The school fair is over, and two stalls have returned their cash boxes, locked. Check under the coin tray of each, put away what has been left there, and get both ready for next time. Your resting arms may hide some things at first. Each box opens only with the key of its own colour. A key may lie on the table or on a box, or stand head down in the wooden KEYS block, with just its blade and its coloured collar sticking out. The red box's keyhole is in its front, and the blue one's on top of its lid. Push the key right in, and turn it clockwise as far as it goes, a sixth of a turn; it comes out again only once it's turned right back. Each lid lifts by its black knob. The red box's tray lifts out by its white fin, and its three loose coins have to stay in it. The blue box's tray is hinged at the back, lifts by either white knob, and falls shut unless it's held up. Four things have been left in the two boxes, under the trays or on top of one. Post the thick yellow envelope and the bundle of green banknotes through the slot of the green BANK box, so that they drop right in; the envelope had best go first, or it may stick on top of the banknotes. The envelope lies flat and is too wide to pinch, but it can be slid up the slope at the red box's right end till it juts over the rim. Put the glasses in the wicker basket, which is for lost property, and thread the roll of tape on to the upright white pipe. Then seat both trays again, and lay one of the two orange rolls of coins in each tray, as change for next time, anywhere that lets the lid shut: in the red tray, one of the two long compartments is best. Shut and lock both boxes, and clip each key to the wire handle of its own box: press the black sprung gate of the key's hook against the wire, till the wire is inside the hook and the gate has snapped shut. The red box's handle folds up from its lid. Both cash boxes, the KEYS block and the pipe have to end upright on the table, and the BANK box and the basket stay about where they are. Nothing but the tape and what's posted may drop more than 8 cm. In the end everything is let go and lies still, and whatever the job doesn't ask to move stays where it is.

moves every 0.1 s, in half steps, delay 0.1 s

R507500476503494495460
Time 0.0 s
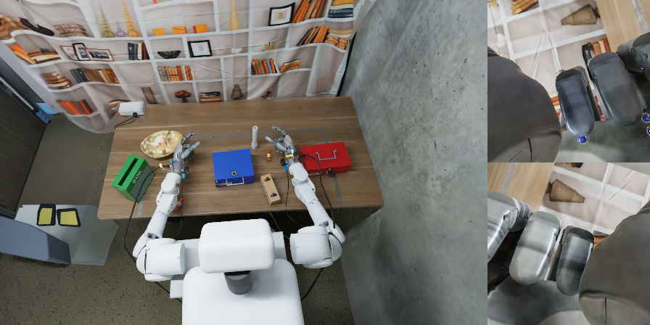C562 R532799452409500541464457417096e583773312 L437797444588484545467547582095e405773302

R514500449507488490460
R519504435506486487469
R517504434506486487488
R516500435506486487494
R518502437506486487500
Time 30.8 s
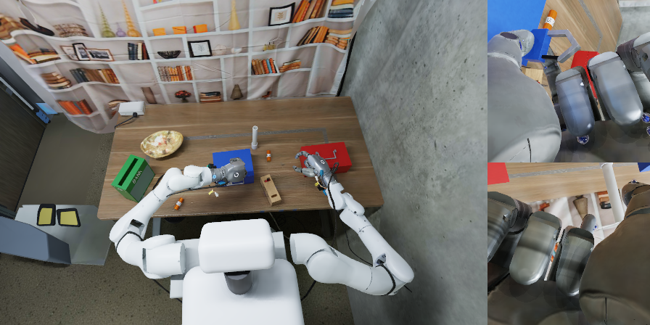C562 R562789406439571535469519407037e618737274 L490788398499568574598485515005e388756312

R517504504498500496500 L500512500
R517502504498500496500 L500510500
R515504503498500496500 L501510498
R508502503 L501506498
L501504498
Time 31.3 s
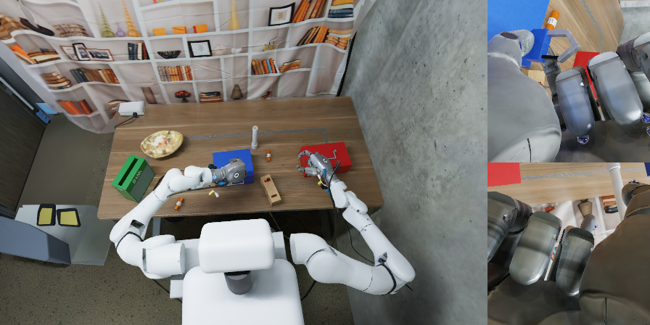C562 R565789407441573533470519406037e618736275 L490790398499568574598486515005e388756312

hold
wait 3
L491514506
L482524512500500497497
L479530512
L483524510
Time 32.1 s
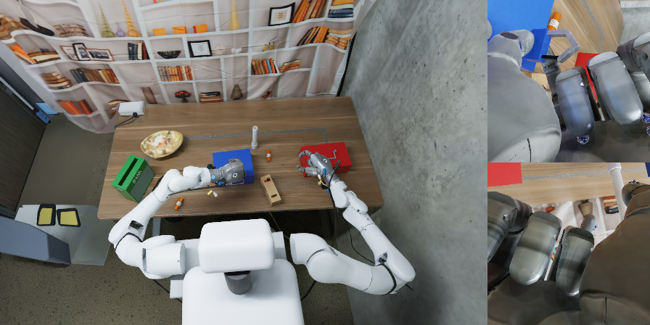C562 R565790407441573533470518406037e618736275 L487793400500568574598484515005e388756310

L489520505500500497497
L492518504
L494520501
L494518501
L494516501
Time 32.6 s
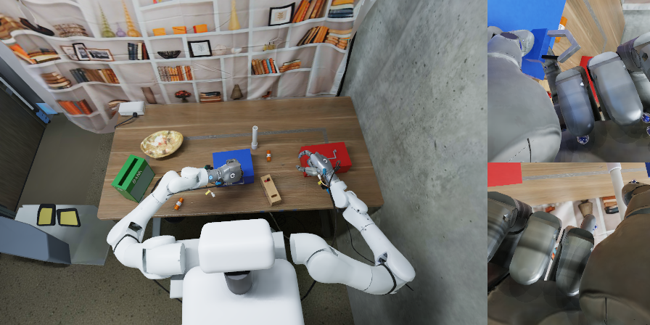C562 R565790407441573533470518406037e618736275 L485797401501568574597483515005e387756309

L494516501
L497510500
L498504499
hold
hold
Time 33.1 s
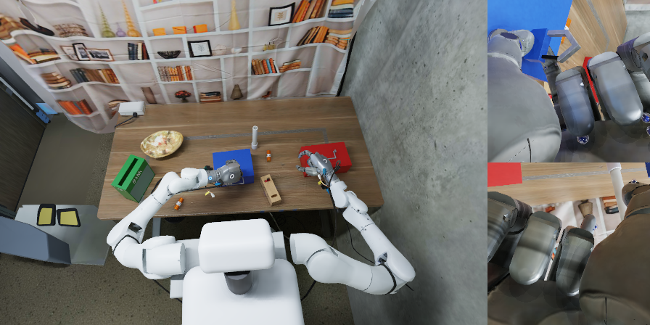C562 R565790407441573533470518406037e618736275 L485799402501568574597483515005e387756308

L500504500
L500506500
L500512500
L501516498
L501512498
L501512498
L501514498
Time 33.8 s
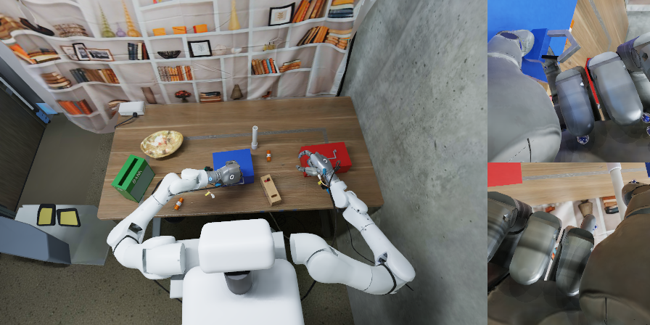C562 R565790407441573533470518406037e618736275 L485802402501568574597483515005e387757308

L501512498
L501512498
L501514498
L501512498
L501512498
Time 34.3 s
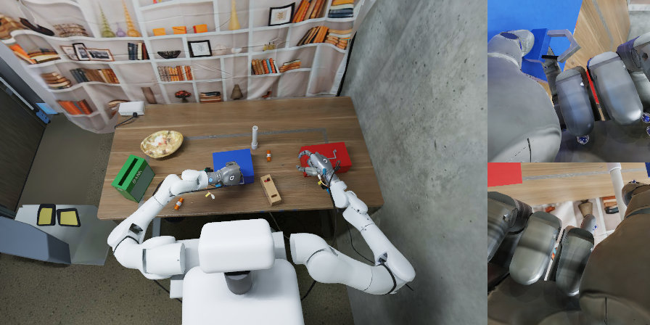C562 R565790407441573533470518406037e618736275 L485805402501568574597483515005e387757307

L501514498
L501512498
L501508498
L501504498
L500504497
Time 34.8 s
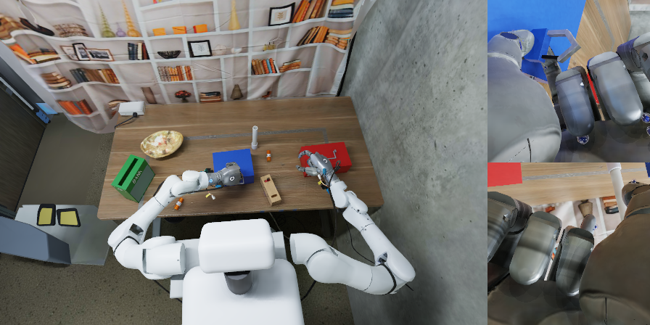C562 R565790407441573533470518406037e619736276 L485806402501568574597483515005e387757307

L500504497
L500504497
L500504497
L500504497
L500500500
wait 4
R485494494506486499500 L500500500500500500533
R466490489511472498500 L500500500500500500533
R462490488512466496500 L500474486500500500522
R464494489513468495500 L500444473
R467496491513472495500 L497424473
R471500492512474496500 L493422478504498498500
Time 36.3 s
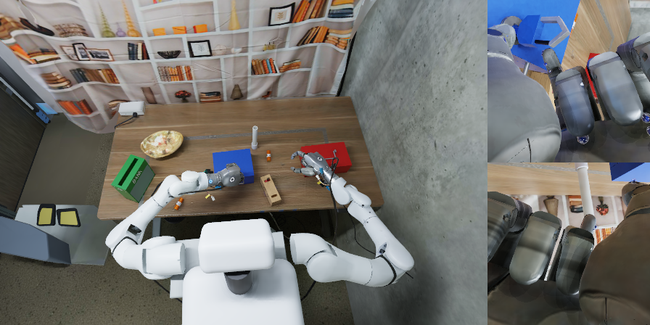C562 R555787404436573525497530405037e619736284 L485799397501569572597483515033e385755305

R476502496510480497500e490526528 L494432481
R472502495512478496500e486536530 L475446490498490489500
R461500492517472497500 L458456497492482480500
R459498496519470494500 L441470507487476476500
R459504496519470494500 L442480506486476475500
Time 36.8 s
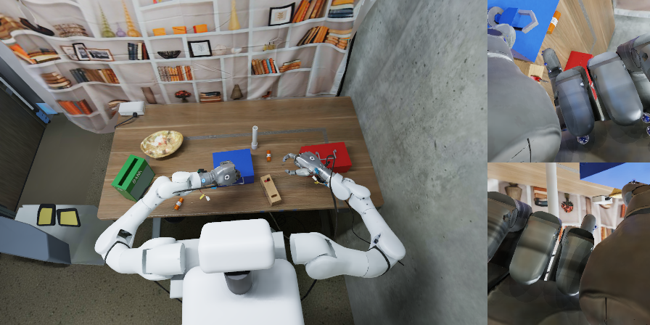C562 R547788401434573519518539410037e617741293 L481788393503573569593473524033e380751300

R458504497520470492500e477538550 L441488507486476475500
R458506497520472492500 L439490506487476474500
R457504499523474492500 L439492506487476474500
R455502498523474492500 L441494505484476474500
R455504498522474489500 L441496505484476474500
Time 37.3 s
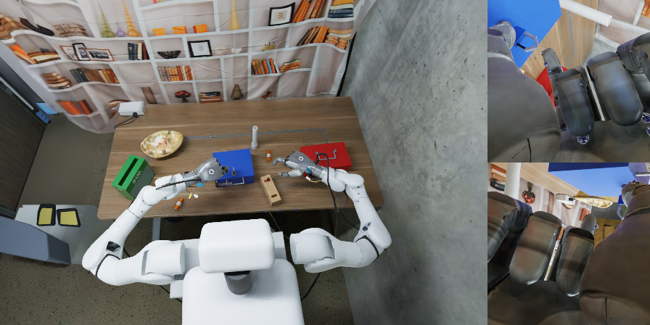C562 R537791399437576516544551426037e612748305 L468784393509580559578457546033e375746286

R454502499524476490500 L439496506486476475500
R454502499525478488500 L441496505486474475500
R453504497525478488500e493496531 L442496503485474472500
R453502494526478487500e498490530 L442496503485476472500
R453506491526478484500 L441498505484476474500
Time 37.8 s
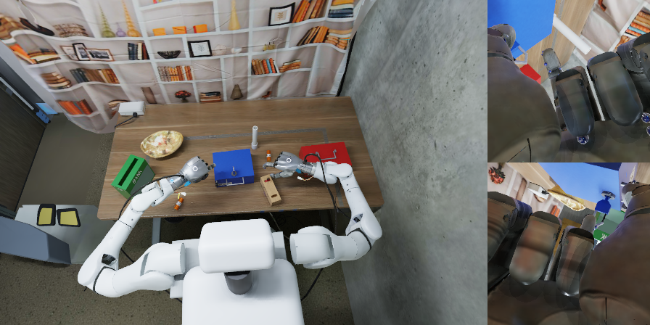C562 R526795398445581521566558452037e608751313 L454784393520585548553449568033e376747274

R451506490524478483500 L441496505486476475500
R450504494526480484500 L441498505486476475500
R452502495527482482500 L441500505485474472500
R453502491527482482500e500494514 L441502505484474474500
R454502492527484482500e501492513 L440502502484476474500
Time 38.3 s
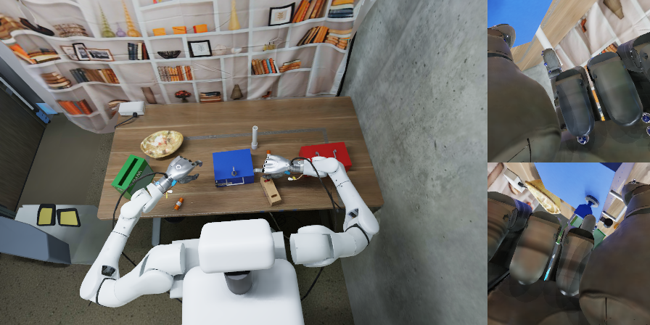C562 R515798396455583532582553477037e606751318 L442783393532585541524451584033e379749265

R454504489525484481500 L440500502486476475500
R454504489527484480500 L442502503486476475500
R455500491528486478500 L443504501484476474500
R455496491528488478500 L442504503484476474500
R455496488527488480500 L442506503484476474500
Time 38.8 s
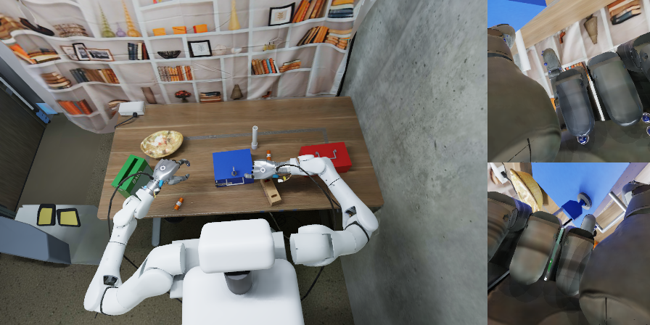C562 R506800395468582547593538497037e606751320 L429783393545581536496461592034e383752258

R455494488527488480500 L442506503484476474500
R456494489526490477500 L441508500484476474500
R459490488525492478500 L446508501484476477500
R463490486523492482500 L453510501487480481500
R471492489518492485500 L463506501492486484500
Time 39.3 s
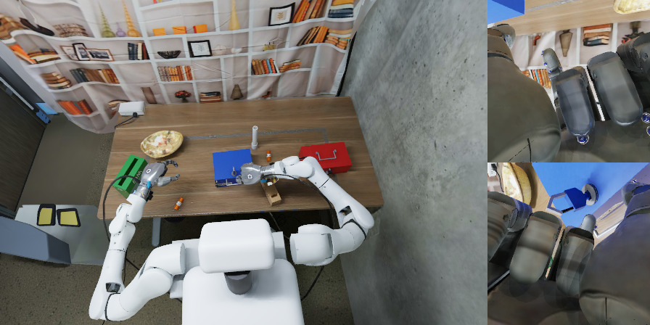C562 R497800394480575563598518510037e603752323 L417785394556575535471478593034e387754253

R477494491512494489500 L469506503494488488500
R483494493509496491500 L474510502494490491500
R486496492507498493500 L480508501495492494500
R486496495507498493500 L482508502495492494500
R486496495507498493500 L482506502495492494500
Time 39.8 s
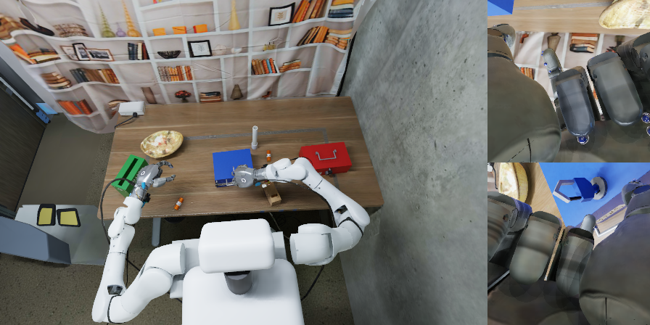C562 R494799393485571569599509513037e600754325 L412787394560571536463486592034e388756252

R488496496507498493500 L483506500496494492500
R489496495506496495500 L482506502497494493500
R492498494 L486504502
R495498497 L493498503
L496496502
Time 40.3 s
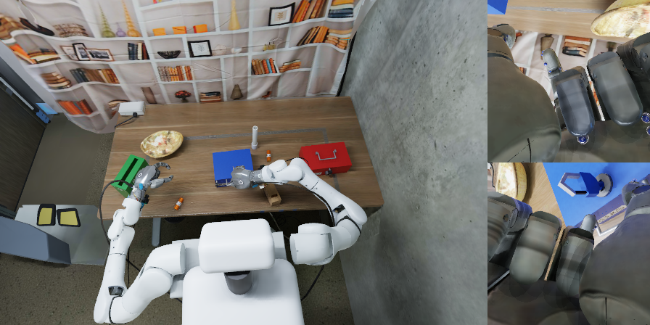C562 R492798392486568572599504515037e599755326 L410789393562569536459490591034e389756251

L496498502
L496498502
L496496502
L496496502
hold
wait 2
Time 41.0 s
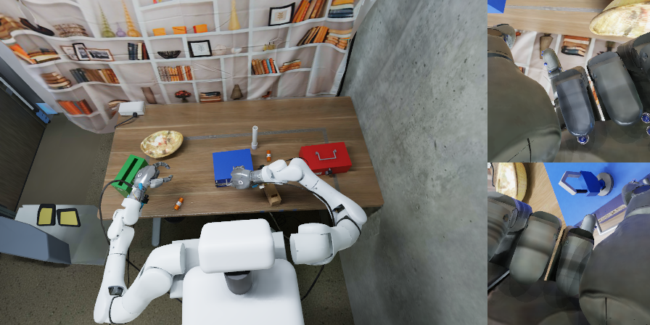C562 R492798392486568572599504515037e598755327 L409788394562569536459489590034e389756251

hold
R482508515501500498500
R469516527
R473516525501498498500
R483518520
R486518520
R486516517e491492520
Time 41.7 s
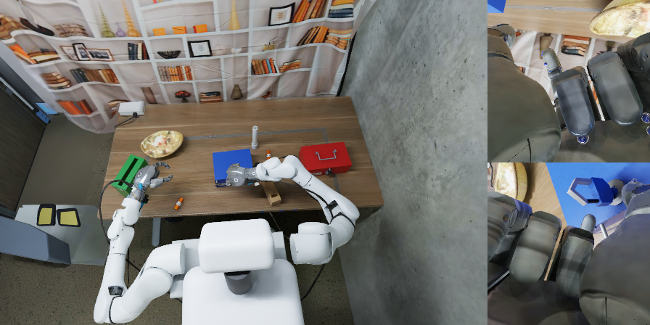C562 R486802398486567573599503516037e593757331 L409788394562569536459489590034e389756251

R491510513e496490517
R498510510
R498512510
R498512510
R498510510
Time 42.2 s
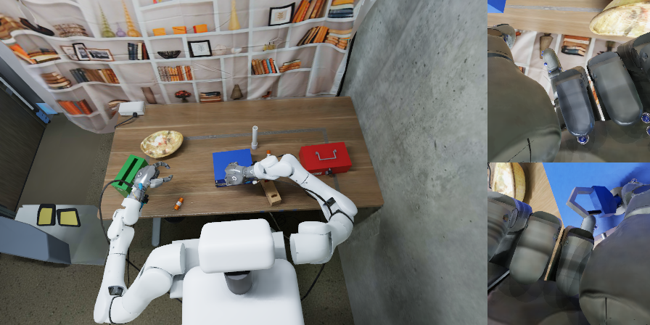C562 R485804401486568572599503516037e592756334 L409788394562569536459489590034e389756251

R499510512500500497500
R499508509
R499504504
hold
hold
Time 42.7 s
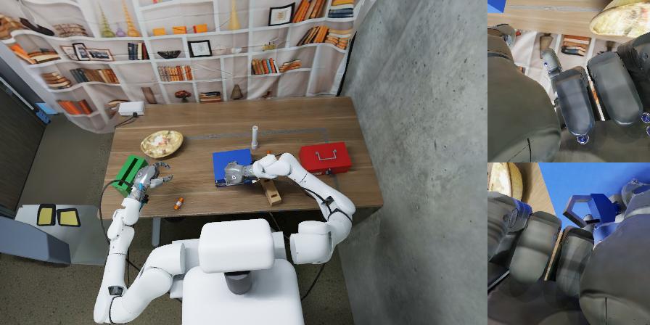C562 R484806402487568572599502516037e591756335 L409788394562569536459489590034e389756251

hold
hold
R500502500499500502461
R500500500499500502461
R502500501500500500490
hold
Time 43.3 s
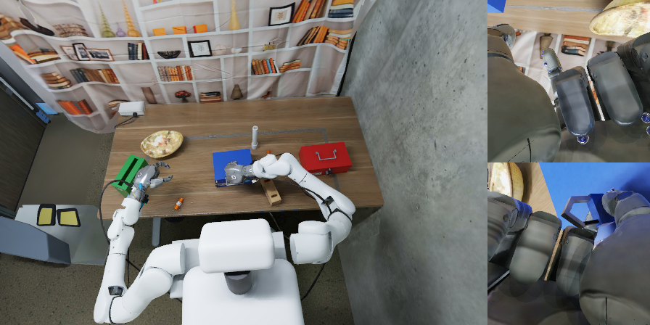C562 R484806402486568572599502516005e591756335 L409788394562569536459489590034e389756251

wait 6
R500504500498500503497
R501506498495500507497
R501508498495504507497
R501508498495510507497
R501508498498524503497
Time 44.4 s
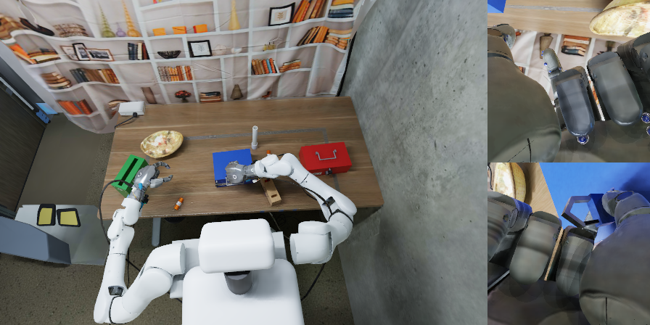C562 R485806402485569571599507514005e591758332 L409788394562569536459489590034e389756251

R501508498499536502497
R501508498500540500497
R501508498500540500497
R502508497498542499497
R502508497497542500497
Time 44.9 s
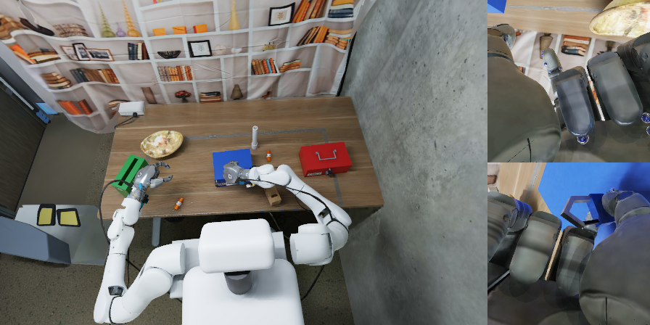C562 R484806403509569572598508480005e585767324 L409788394562569536459489590034e389756251

R501508496497540500497
R501508496500540500497
R501508496500540500497
R501508496497540500497
R501508496497540500497
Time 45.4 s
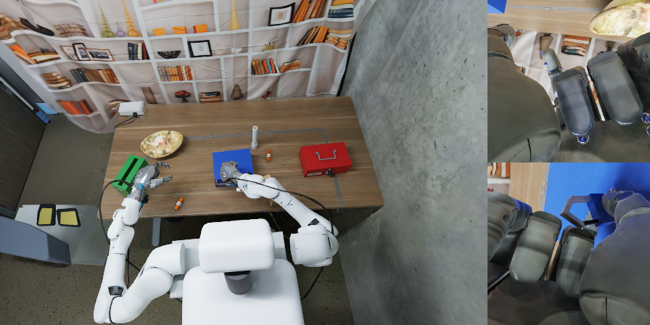C562 R485806403533569565585508447005e573776316 L409788394562569536459489590034e389756251

R501508496498540499497
R501508496498540499497
R501508496497540500497
R500508497497540500497
R500508497497540500497
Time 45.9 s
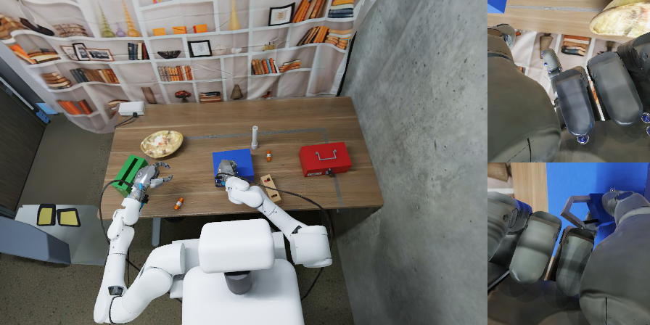C562 R485806403553569549561508421005e558781311 L409788394562569536459489590034e389756251

R500508497498524499497
R500508497498508499497e480502491
R500508497e491502491
R500508497
R500508497
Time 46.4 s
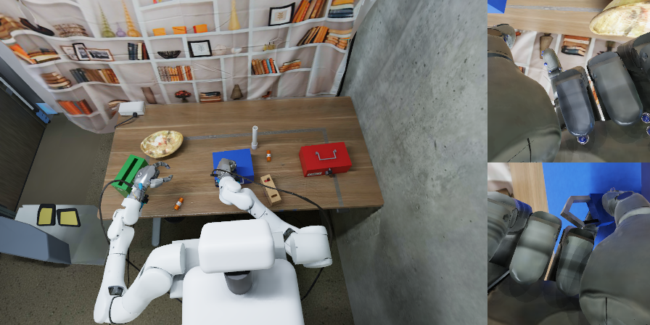C562 R485806403559569543552508415005e551781309 L409788394562569536459489590034e389756251

R501508498
R501508498
R500508497
R500508497497500500533 L518486495495500497505
R500508497497500500533 L536472491489500492505
R490480490500500500522 L551470487487502491500
R477448484e451500483 L552480485486502492500
R476454488e448502476 L534492490492500494500
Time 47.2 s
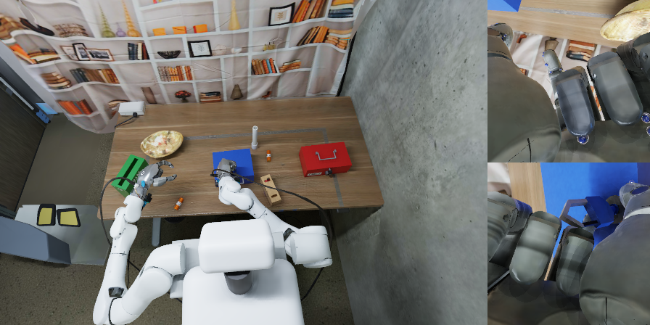C562 R484804402559568542552507415033e549781309 L416784392565569531458499591037e389756250

R485456487 L533496491493500495500
R490446486500498503500 L539502490492502494500
R481440489501498506500e455496483 L542500488492504494500
R507454497510492514500e497506459 L547502489491502496500
R533472499513484524500 L554502489489502495500
